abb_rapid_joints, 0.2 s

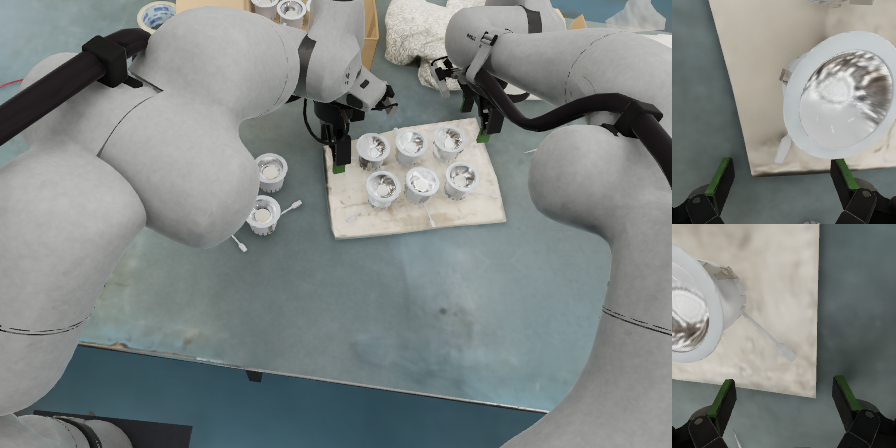R joints -6 59 12 -66 -14 112 -96, 715 -294 17, -18 -5 -98, 94 28 -19, 85. L joints -29 49 6 -84 -15 124 57, 604 -6 13, -18 -6 -98, -93 -32 19, 86. Camera 4 -1 888, 46 -3 -89, 9 -99 7
T_ROB_R: MoveAbsJ [-6.3,59.1,12.5,-65.6,-14.4,112.2,-96.5], vmax, fine, tool0;
T_ROB_R: g_MoveTo 85.3;
T_ROB_L: MoveAbsJ [-29.4,49.3,5.8,-83.7,-14.6,124.0,56.6], vmax, fine, tool0;
T_ROB_L: g_MoveTo 85.6;

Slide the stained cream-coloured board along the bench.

T_ROB_R: MoveAbsJ [-6.2,59.5,12.4,-65.4,-14.5,112.5,-96.4], vmax, fine, tool0;
T_ROB_R: g_MoveTo 85.6;
T_ROB_L: MoveAbsJ [-29.6,49.5,5.9,-83.8,-14.5,124.2,56.3], vmax, fine, tool0;
